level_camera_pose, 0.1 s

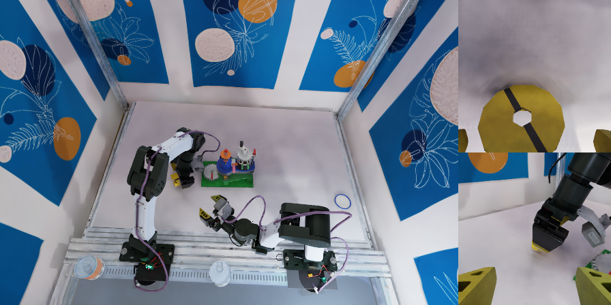R -57 855 319, -75 2 66, 66 0 75, 55. L -195 942 482, -32 93 -19, 48 -2 -88, 87. Camera 991, 2 84 55, 100 -3 0
R486714330425502566566500575055 L451735370468593481548498412087

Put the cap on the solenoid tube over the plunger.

L450738371469594483547500412088
